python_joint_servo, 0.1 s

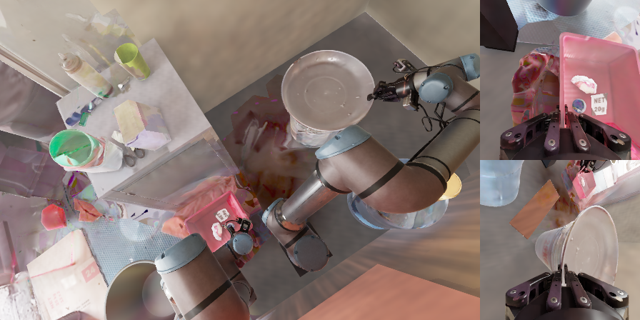R joints 8 -61 77 -85 -59 -41, 347 -778 383, 48 37 -80, 57 56 60, 7. L joints 5 -62 157 -174 -80 1, 197 19 77, 16 18 -97, 98 4 17, 10. Camera 125 -167 1299, 31 -3 -95, -52 -84 -14
right.servo_j([0.136, -1.061, 1.343, -1.478, -1.028, -0.713])
right.gripper.move(0.007)
left.servo_j([0.084, -1.088, 2.732, -3.034, -1.389, 0.016])
left.gripper.move(0.010)

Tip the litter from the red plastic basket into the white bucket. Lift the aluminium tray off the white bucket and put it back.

right.servo_j([0.137, -1.064, 1.341, -1.473, -1.028, -0.711])
right.gripper.move(0.000)
left.servo_j([0.085, -1.121, 2.735, -3.004, -1.390, 0.016])
left.gripper.move(0.000)
